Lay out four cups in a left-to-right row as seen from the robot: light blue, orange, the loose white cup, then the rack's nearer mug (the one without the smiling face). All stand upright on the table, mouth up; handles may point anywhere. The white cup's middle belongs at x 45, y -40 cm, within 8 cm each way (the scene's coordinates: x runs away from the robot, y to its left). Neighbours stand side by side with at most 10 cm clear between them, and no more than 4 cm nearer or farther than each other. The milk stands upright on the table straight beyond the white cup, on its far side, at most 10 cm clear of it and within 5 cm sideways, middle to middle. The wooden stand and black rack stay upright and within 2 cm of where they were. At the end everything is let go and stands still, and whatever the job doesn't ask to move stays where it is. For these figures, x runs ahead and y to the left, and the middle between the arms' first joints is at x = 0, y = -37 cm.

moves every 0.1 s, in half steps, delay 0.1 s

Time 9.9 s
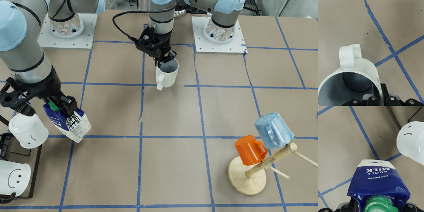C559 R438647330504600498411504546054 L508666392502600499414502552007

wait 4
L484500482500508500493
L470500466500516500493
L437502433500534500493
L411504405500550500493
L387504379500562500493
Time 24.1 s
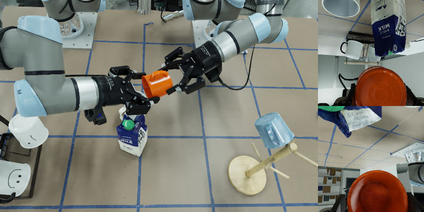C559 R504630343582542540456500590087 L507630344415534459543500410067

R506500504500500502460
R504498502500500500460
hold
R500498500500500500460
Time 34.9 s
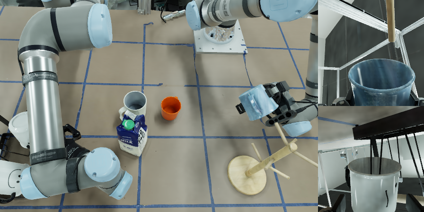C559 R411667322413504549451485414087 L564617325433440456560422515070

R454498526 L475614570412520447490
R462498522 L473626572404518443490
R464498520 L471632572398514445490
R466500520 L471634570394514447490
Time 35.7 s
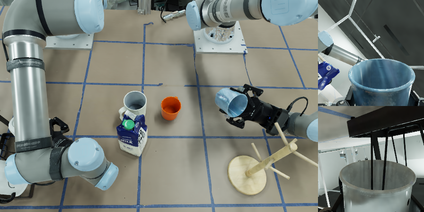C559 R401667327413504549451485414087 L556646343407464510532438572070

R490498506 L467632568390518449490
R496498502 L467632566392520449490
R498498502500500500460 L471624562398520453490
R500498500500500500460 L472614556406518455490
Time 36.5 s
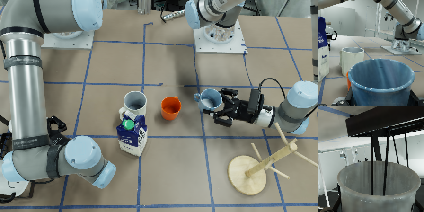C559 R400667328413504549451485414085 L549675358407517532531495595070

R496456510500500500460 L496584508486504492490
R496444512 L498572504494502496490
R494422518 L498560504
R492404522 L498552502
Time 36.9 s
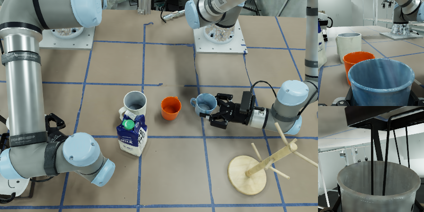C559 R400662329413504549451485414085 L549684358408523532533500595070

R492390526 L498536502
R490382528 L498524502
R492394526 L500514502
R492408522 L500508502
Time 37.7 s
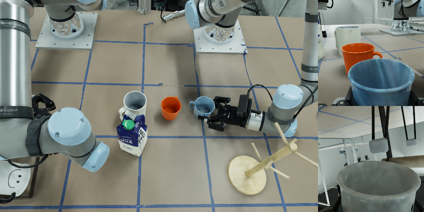C559 R398642334413504549451485414085 L549689359408523532533500595070

R500494502
hold
hold
hold
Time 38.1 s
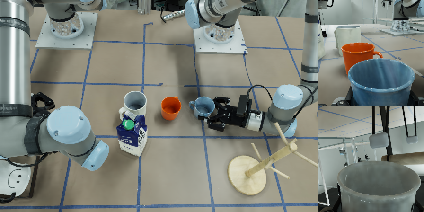C559 R398641334413504549451485414085 L549689359408522532533500595070

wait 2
R506502510502508494490 L500498500498500500518
R512506520504514488490 L500498500498500500518
R522512540508526470490 L500498500498500500518
R532516556512536456490 L500498500500500500518
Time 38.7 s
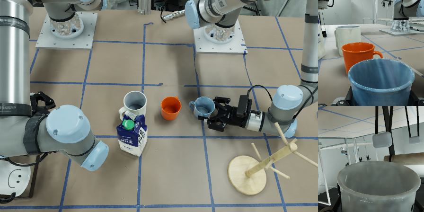C559 R399641336415506552448487416085 L549689359408522532533500595073

R543522574513544434490 L514494496500500500515
R551526588513550416490 L526492492
R557530594509548400490 L546488486
R561532597503546388490 L564484479
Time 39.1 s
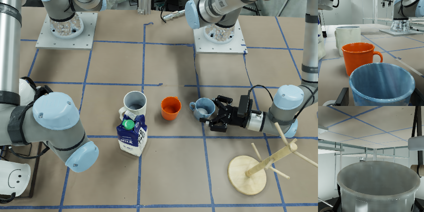C559 R404644345431524568432509427085 L550688358408523532533500594087

R563534595493536382490 L584476473
R565532593485528378490 L598468467
R563532589473518378490 L594442469
R563530587465512378490 L582416473
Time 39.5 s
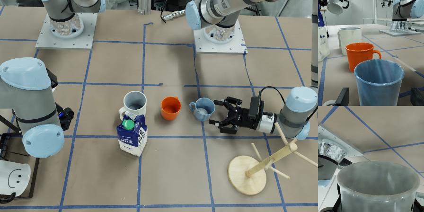C559 R411648358462553576434542438085 L560685355408523532533500594087

R563530585455502382490 L568392477
R561530581447496384490 L556372482
R565532571443492386490 L544382486
R567532563439490387490 L534398490
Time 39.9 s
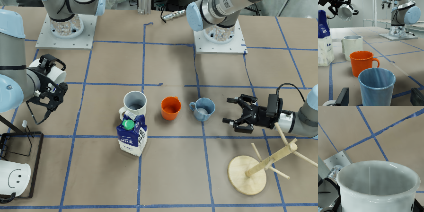C559 R418651368497577564458557430085 L568672352408522532533500594087

R574536545439488387490 L522428494
R578538531441488387490 L514454496
R586542509443492386490 L508474498
R590546491445496386490 L504488500
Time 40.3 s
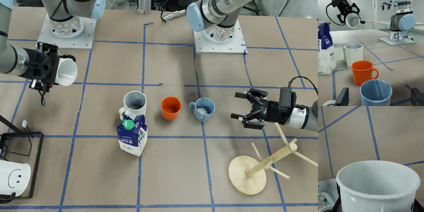C559 R427656374534583545488551415085 L571664351408522532533500594087

R594548471447502384490 L504494500
R598550453449508384490 L502496500
R601554435451518384490
R605558423451526386490
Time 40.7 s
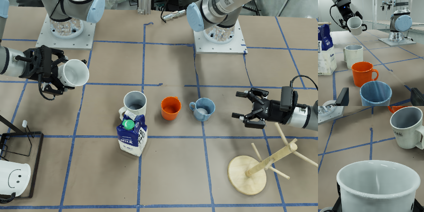C559 R439662371571564529509533406085 L571664351408522532533500594087

R601558417453532394490
R597558415453538404490
R583560423461538424490
R569562433467536440490
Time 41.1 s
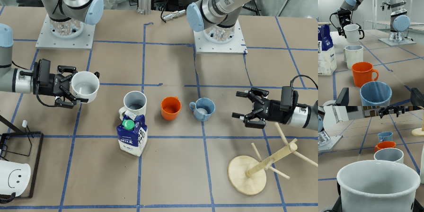C559 R452669361595531509506510401085 L571663351408522532533500594087

R548576452478528460490
R532588468486520474490
R520584482492512486490
R510576492496506494490
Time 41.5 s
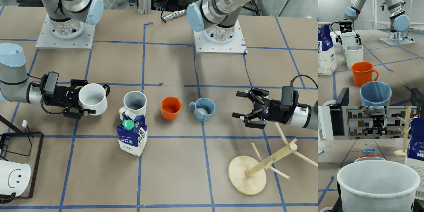C559 R458677356599515496496501400085 L571663351408522532533500594087

R506562496
R504554498
R502538500
R502526500
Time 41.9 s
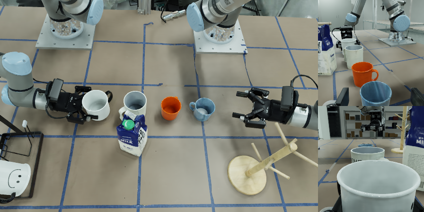C559 R458685355599514495495500400085 L571663351408522532533500594087

R502516500
R502508500
R502506500
hold
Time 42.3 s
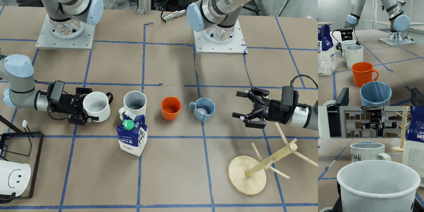C559 R458686355599514495495500400085 L571663351408522532533500594087

hold
hold
hold
R500500500500500498514
hold
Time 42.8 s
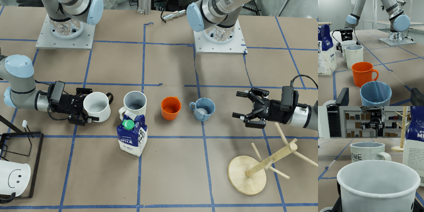C559 R458687355599514495495500400085 L571663351408523532533500594087

hold
hold
R484498500
R468494500
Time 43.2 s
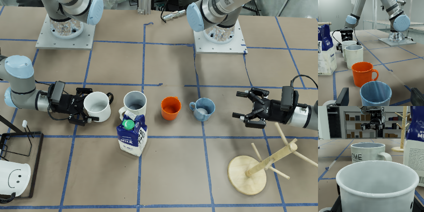C559 R459687355599513495495500400087 L571663351408523532533500595087

R448492500
R432490503
R412482503
R394474505
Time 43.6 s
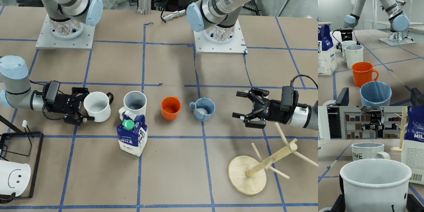C559 R452686356599513495495500400087 L571663351408523532533500595087

R400448505
R412424505
R428396505
R440376503
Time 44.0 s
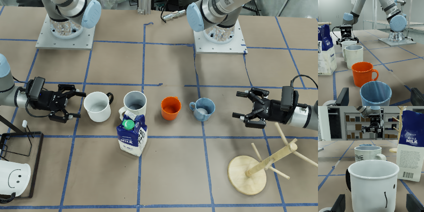C559 R441679356599513495495500400087 L571663351408522532533500595087

R454384502
R464398502
R476430502
R486456502
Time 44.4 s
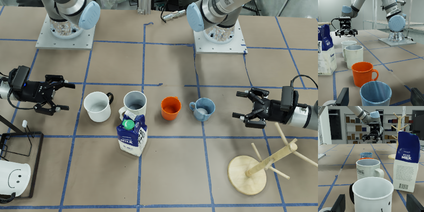C559 R435666356599513495495500400087 L571663351408522532533500594087

R492476500
R496488500
R496494500
R498496500
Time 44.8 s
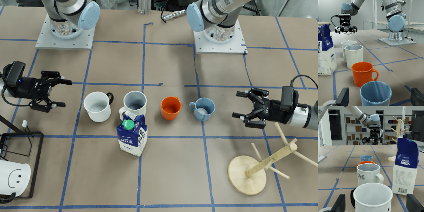C559 R435663356599513495495500400087 L571663351408522532533500594087

hold
hold
hold
hold
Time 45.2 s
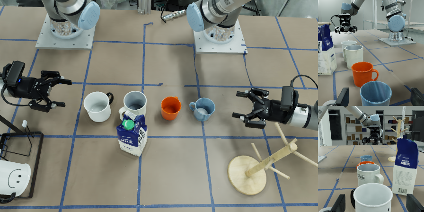C559 R435663356599513495495500400087 L571663351408522532533500595087

hold
hold
hold
hold
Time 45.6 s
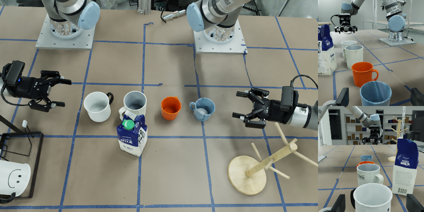C559 R434663356599514495495500400087 L571663351408522532533500595087

hold
hold
hold
hold
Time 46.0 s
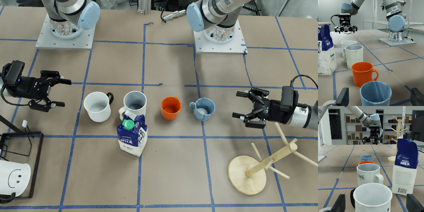C559 R434663356599514495495500400087 L571663351408522532533500595087

done
